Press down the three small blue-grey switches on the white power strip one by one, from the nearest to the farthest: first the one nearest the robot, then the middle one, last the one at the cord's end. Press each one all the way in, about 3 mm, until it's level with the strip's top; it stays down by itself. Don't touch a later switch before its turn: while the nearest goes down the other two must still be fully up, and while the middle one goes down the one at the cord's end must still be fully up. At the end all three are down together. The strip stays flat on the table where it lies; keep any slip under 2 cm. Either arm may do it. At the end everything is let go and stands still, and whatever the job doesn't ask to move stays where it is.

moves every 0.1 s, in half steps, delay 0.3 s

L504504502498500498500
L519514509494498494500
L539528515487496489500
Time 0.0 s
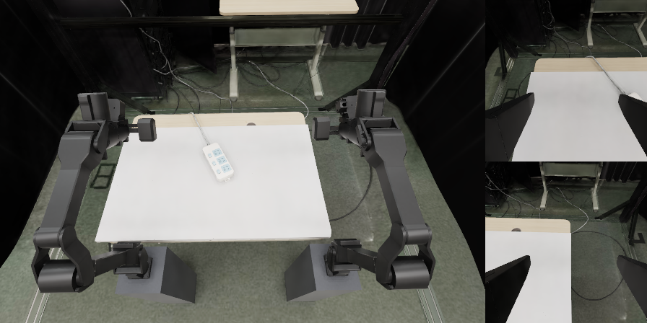C558 R567647379494565576600501507087 L413647374500565576600501499087

L559544520479494483500
L576556521473492482500
L589566518471488484500
L603576511467486486500
L610582501467484490500
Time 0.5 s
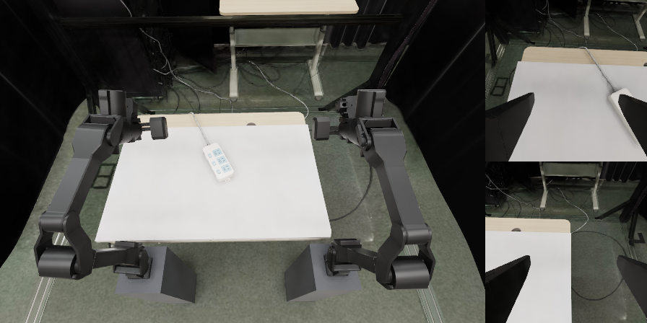C558 R567647379494565576600501507087 L422654378504574568600493502087

L614586490468482496500
L613582480472482500500
L608580473474482504500
L598574465478484507500
L584566462485486511500
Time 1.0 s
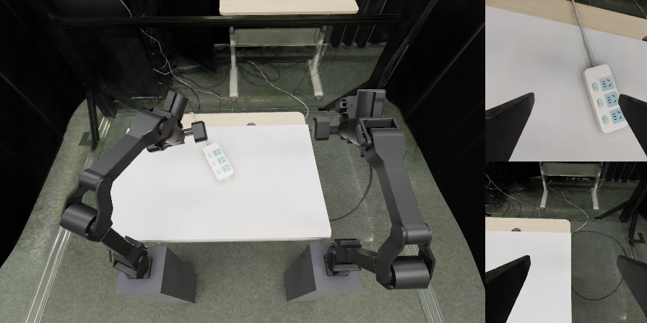C558 R567647379494565576600501507087 L449673378502589545598488518087

L566552466491488511500
L548540473495492508500
L527524484496494504500
L512508495
hold
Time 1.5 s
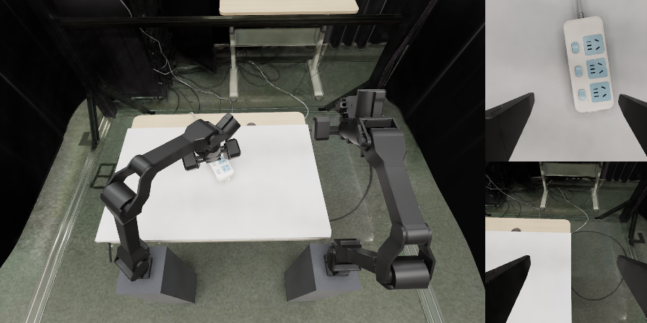C558 R567647379494565576600501507087 L470690370490594531595500531087

hold
hold
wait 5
L500512504500500500460
L500522506500500500460
L500518504500500500460
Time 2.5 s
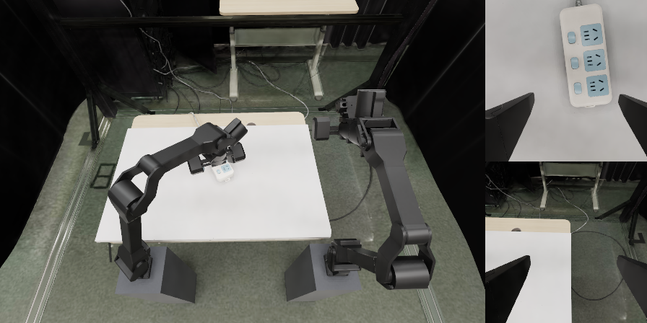C558 R567647379494565576600501507087 L473692369488595530595501533087

L500518504500500500460
L500522506500500500472
L501522508500500500485
L500522506
L498520504
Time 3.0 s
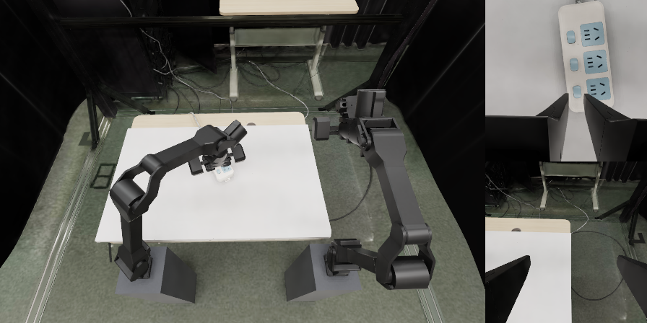C558 R567647379494565576600501507087 L473696370488595530594501533008

L500522504
L500516504
L500516502
L500514502
L500514500
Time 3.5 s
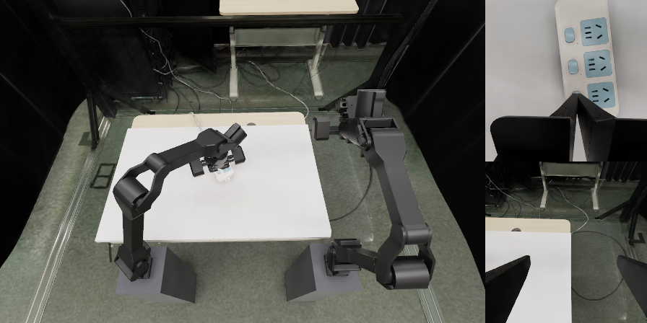C558 R567647379494565576600501507087 L473701372488595530594501533000

L500512500
L500512500
L500510500
L500510500
L500510500
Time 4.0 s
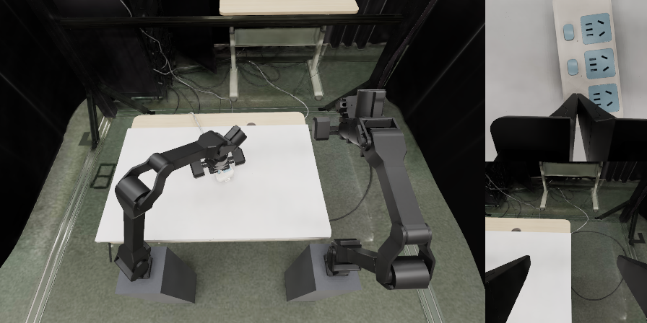C558 R567647379494565576600501507087 L473704372488595530594501533000

L500510498
L500510498
L500510498
L500510498
L500510498
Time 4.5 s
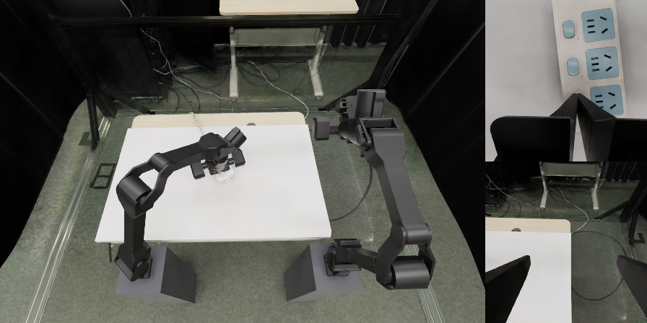C558 R567647379494565576600501507087 L472707372488595530594501533000

L500510496
L498512496
L498510496
L498508496
L498510496
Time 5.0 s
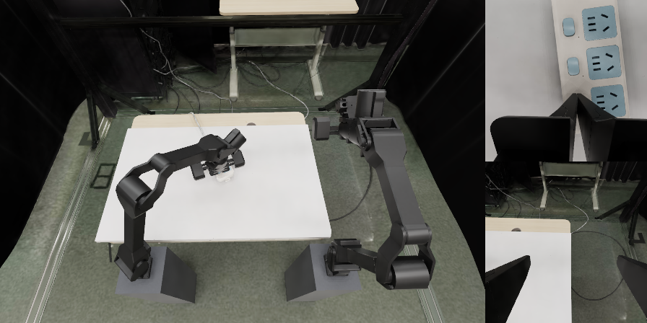C558 R567647379494565576600501507087 L472708372489594531594500533000

L498508496
L498508496
L498508496
L498508496
L498508496
L498508496
L498508496
L500508496
L500508496
L498508498
L498494498
L498478498
L495478508
L491482521
L493492516
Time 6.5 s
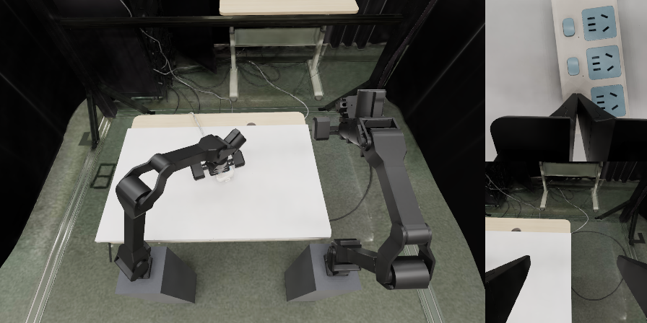C558 R567647379494565576600501507087 L472707372489594531594501533000

L493498515
L493500518
L492500525
L490500525
L489506523
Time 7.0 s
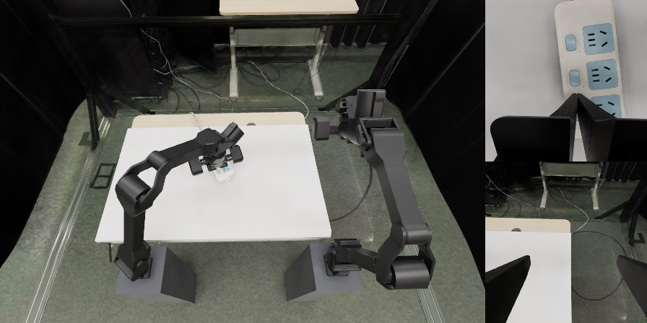C558 R567647379494565576600501507087 L471705375488595530594501533000

L491510521
L497516510
L500520500
L502520494
L498518494
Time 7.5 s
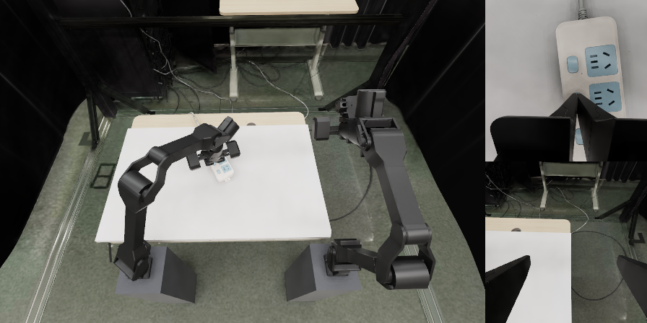C558 R567647379494565576600501507087 L468706381488595530594501534000

L498512494
L498510494
L500494496
L500478496
L496480506
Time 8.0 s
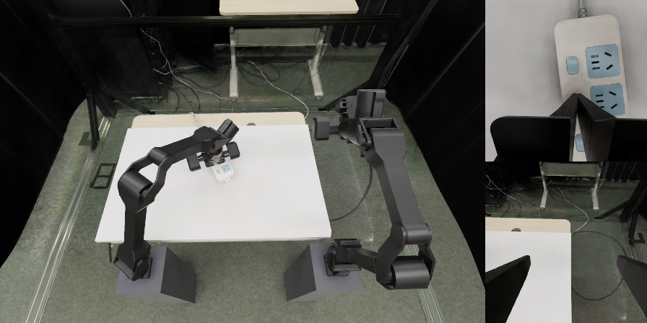C558 R567647379494565576600501507087 L468708381489594532594500533000

L491484521
L493492518
L493498516
L491498521
L490498525
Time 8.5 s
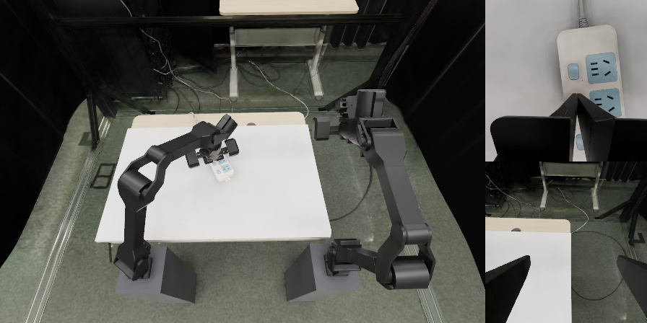C558 R567647379494565576600501507087 L467705383488595530594501534000

L488500525
L488506523
L489510523
L497516510
L500520500
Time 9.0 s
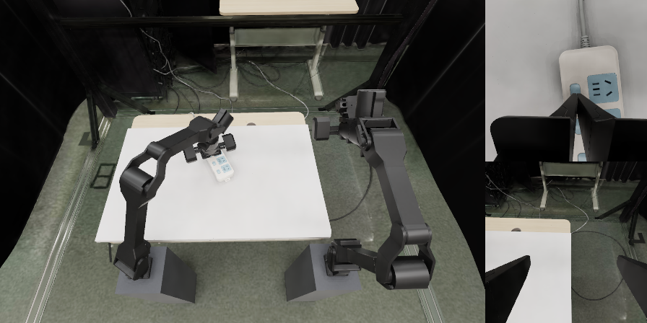C558 R567647379494565576600501507087 L464705388488595530594501533000

L502520494
L499518492
L500512494
L498510496
L500494496
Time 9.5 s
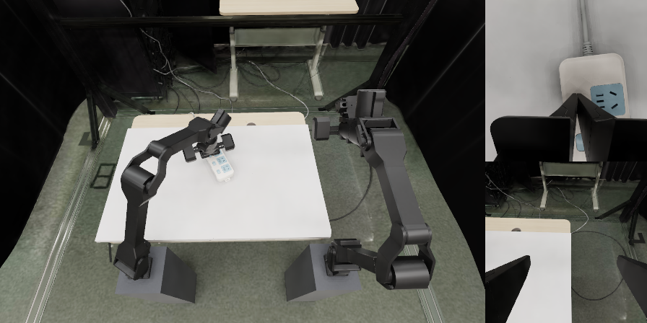C558 R567647379494565576600501507087 L463708390489594531594500533000

L500478494
L496456494504500504540
L492438495510500503540
L484428495516500505540
L479428489516502507540
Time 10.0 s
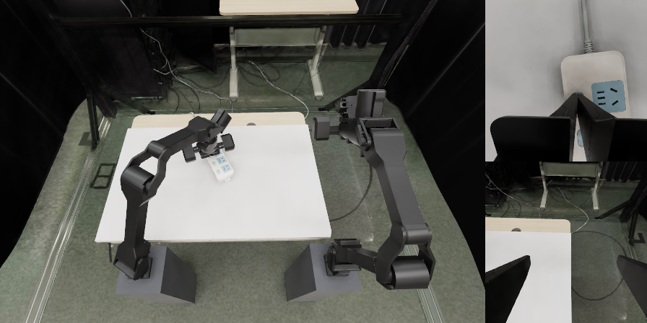C558 R567647379494565576600501507087 L463706389488595530594501533004

L471428486515502507539
L467430484514500505527
L469444484512500505505
L475456486508500503500
L483472491506500502500
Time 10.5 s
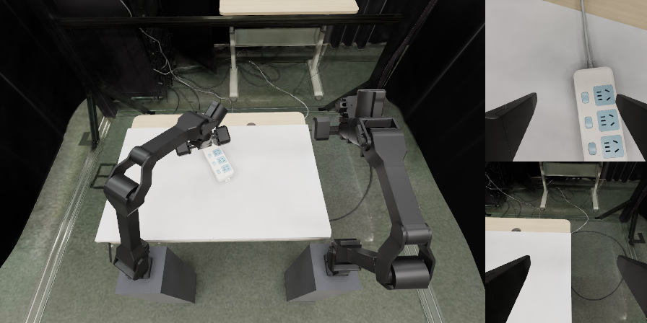C558 R567647379494565576600501507087 L458688387485589542595501533085

L490482495
L496494496
hold
hold
hold
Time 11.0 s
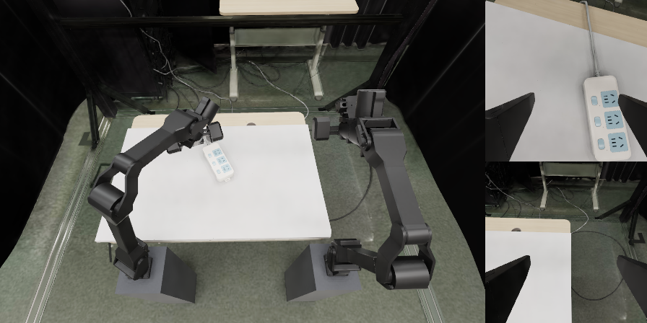C558 R567647379494565576600501507087 L454680385483586548594501533086

hold
hold
hold
hold
hold
